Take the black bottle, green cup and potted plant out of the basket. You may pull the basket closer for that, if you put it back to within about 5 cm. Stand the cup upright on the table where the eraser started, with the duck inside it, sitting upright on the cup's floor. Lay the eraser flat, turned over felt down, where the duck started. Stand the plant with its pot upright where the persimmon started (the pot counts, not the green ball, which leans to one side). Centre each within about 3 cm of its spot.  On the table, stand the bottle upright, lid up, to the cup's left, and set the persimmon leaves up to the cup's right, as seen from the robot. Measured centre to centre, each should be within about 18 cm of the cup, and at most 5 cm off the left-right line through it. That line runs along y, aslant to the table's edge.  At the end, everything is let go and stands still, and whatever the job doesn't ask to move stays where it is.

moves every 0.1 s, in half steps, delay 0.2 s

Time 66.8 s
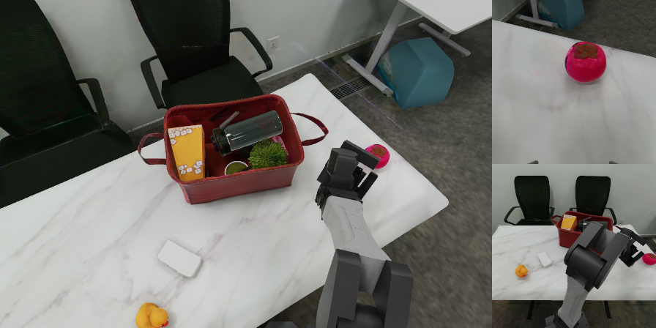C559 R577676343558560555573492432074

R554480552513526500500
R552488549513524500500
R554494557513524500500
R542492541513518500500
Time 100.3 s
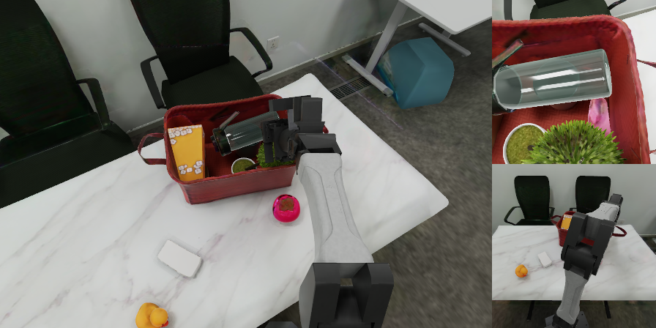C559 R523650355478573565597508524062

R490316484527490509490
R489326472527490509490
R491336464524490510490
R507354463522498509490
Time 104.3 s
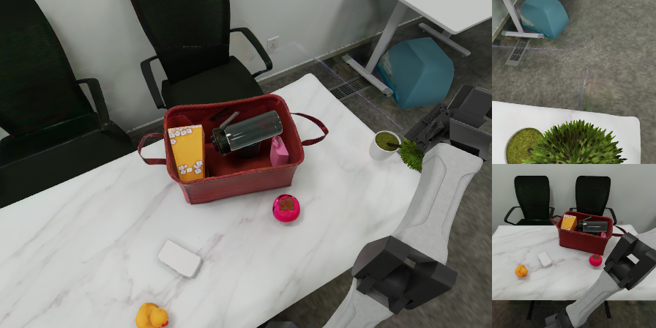C559 R618640349555566551564505424062

R521482508514504494490
R522472509515504492490
R521458508518502491490
R521454511519502489490
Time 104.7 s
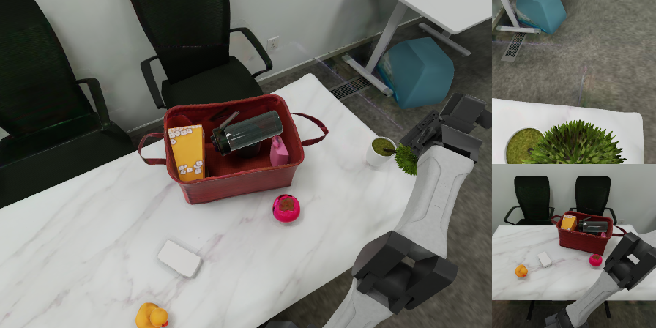C559 R619648350554569548564504423062

R521460508518502491490
R520452505518502491490
R520442505519502489490
R520434505519502489490
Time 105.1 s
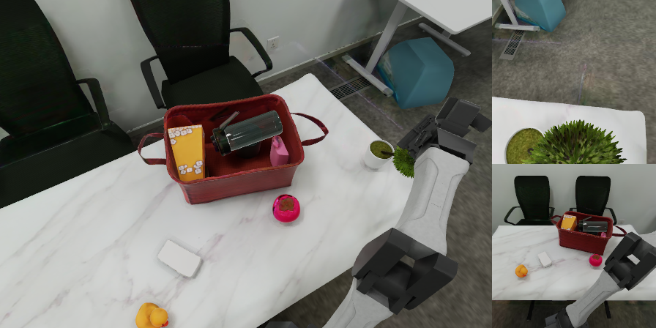C559 R619652350554569548563504423062

R520430505519502489490
R518430505519502489490
R518430505519502489490
R518430505519502489490
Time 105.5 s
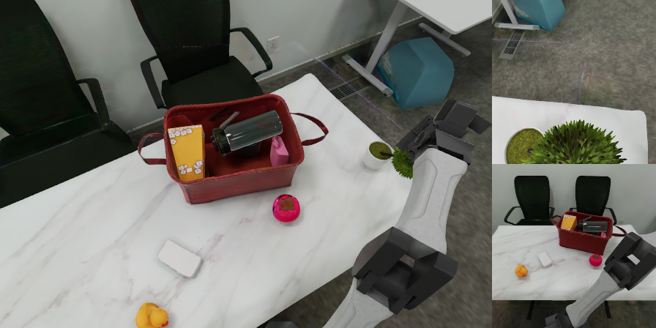C559 R619653350554569548563504423062

R518430505519502489490
R518430505519502489490
R515434501518502491490
R513436500515502492490
R512438499515502492490
R511438501515502492490
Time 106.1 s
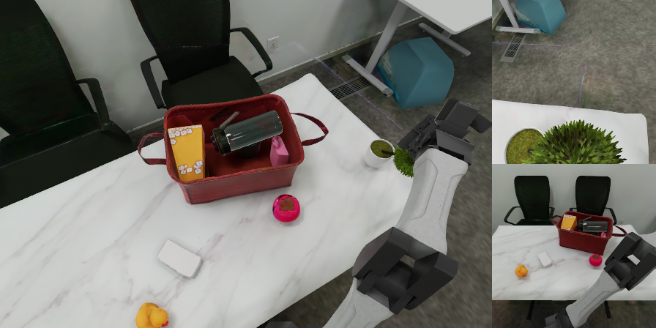C559 R620652351555568549563504423062

R509438500515502492490
R509438500515502492490
R509438500515502492490
R510440498514502494490
R510440498514502494490
R510442498514502494490
R507444499513502493490
R506444501513500493490
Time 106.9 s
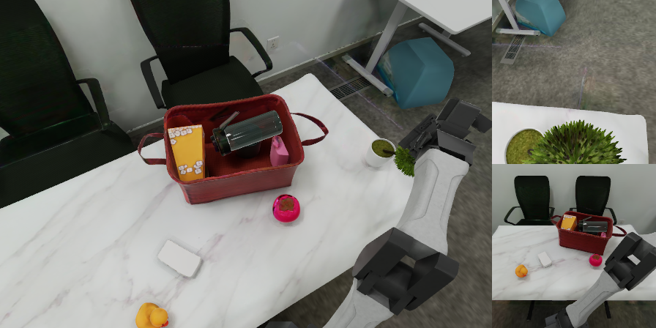C559 R621651351555567549563505422061

R504444500513500493490
R504444500513500493490
R504446500513500493490
R504448500512500495490
R504450500512500495490
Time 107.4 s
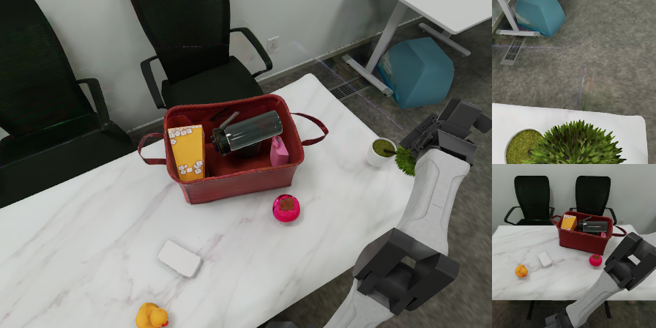C559 R621651351556567549563505422061

R504454500510500494490
R504452500512500495490
R501468498509500496490
R498484499508500497490
R494496499508500497490
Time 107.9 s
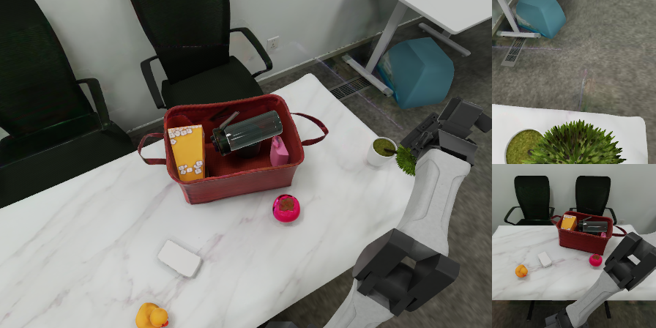C559 R621650351556566550563505422061

R493500501508500497490
R496486504511500496490
R496488504508500497490
R497494505505500498490
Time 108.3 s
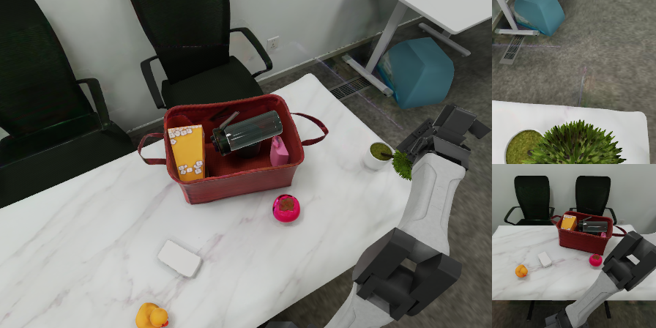C559 R620654350556567549562506422061

R496500503
R496500500
R495506497
R495512497
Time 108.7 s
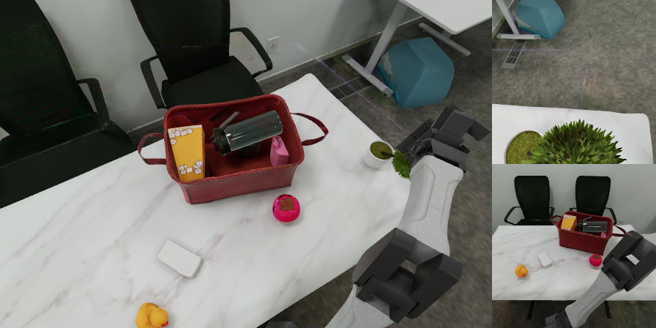C559 R621655350557565551562507422061

R495516497
R495520497
R495520497
R494518495495498502490
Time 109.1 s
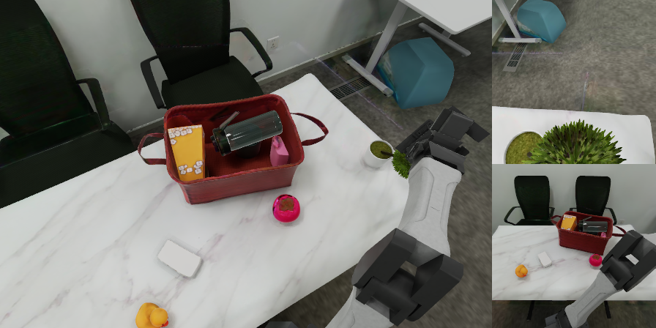C559 R621655351558563552561508421061

R493518492495496502490
R491518491492496503490
R491518491492496503490
R490518493492496503490
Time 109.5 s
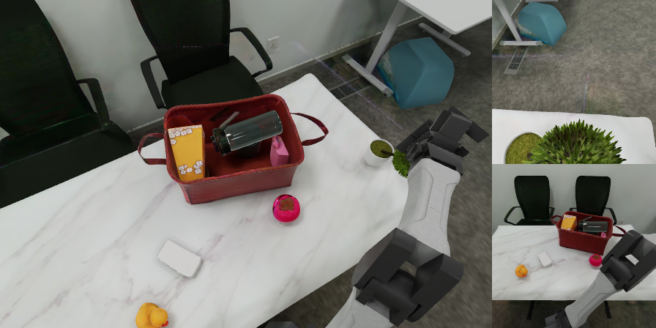C559 R621655351558562553561509421061

R491518491492496503490
R491518491492496503490
R491518491492496503490
R491518491491496504490
R489518490491496504490
R489518490491496504490
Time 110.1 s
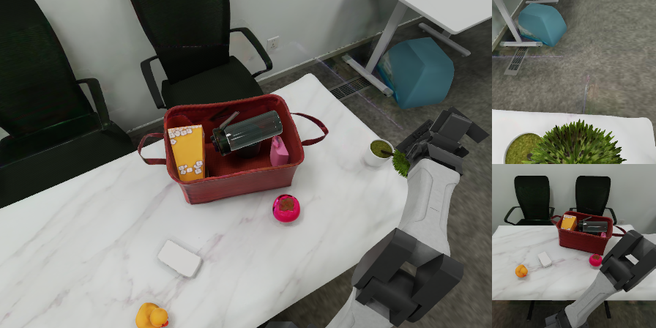C559 R621655351558562553561509421061

R489518490491496504490
R489518490491496504490
R489518490491496504490
R489518490491496504490
R489518490491496504490
R491518491491496504490
R491516491492498503490
R491518491492498503490
R491518491491498504490
R491518491491496504490
R491518491491496504490
R491518491491496504490
R491516491492498503490
R494510495495498502490
R499504497497500501490
R496504498497498501514
R496504498497498501513
R496504498497498501513
R498504499
hold
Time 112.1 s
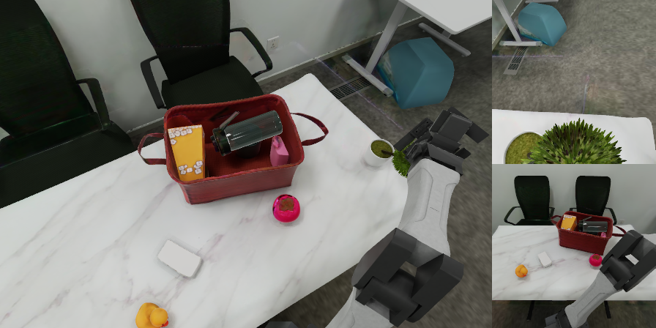C559 R621655351558562552561509421075

hold
R484480487
R469462473503500499500
R454442459
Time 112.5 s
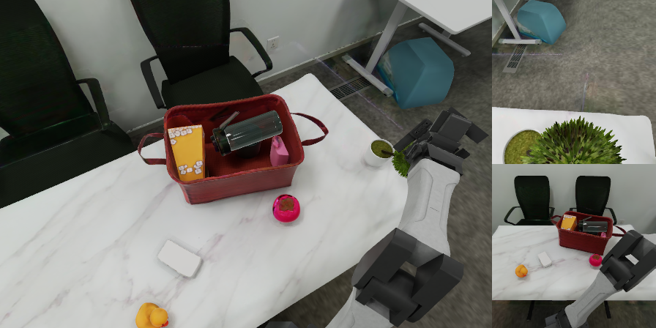C559 R621656350558563552561508421074

R446420457506500496500
R444408474507494490500
R441414484504490484500
R437436497497482476500
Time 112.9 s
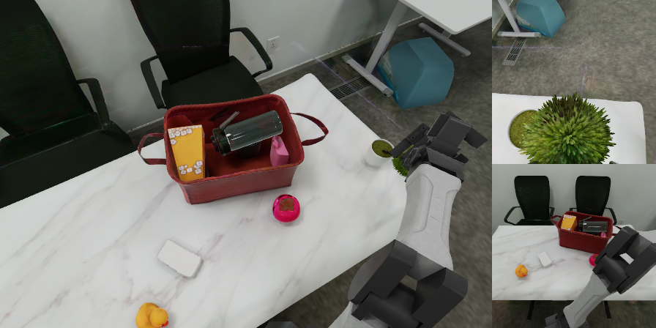C559 R614651344556565551562507422074

R433458504489476470500
R434466511484472465500
R440460517487470460500
R444450518489468456500
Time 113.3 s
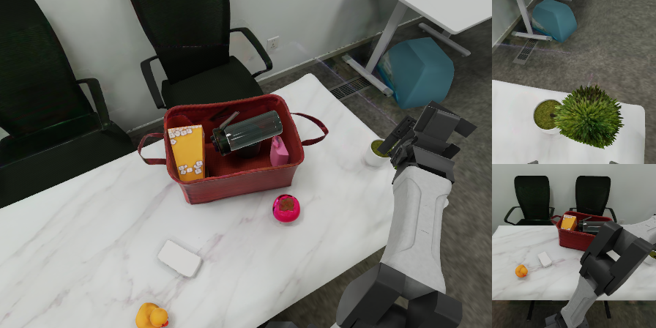C559 R602643344555562556572500430074

R448440519491468455500
R449434521495468453500
R448438523497468453500
R446444522494468454500
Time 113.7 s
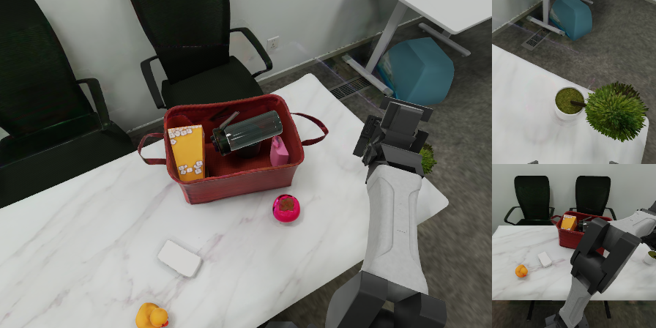C559 R589642346552560560583480448074

R447448525494468454500
R448450523495470457500
R449452521497470458500
R452452520497470458500
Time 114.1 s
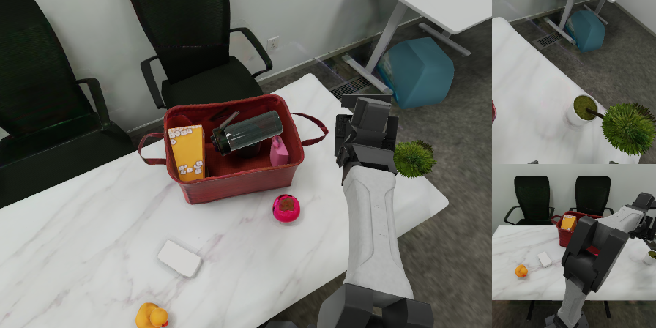C559 R576639349549556566587461468074

R451452522498470459500
R448454523498470459500
R445456524498470461500
R442456522498470461500
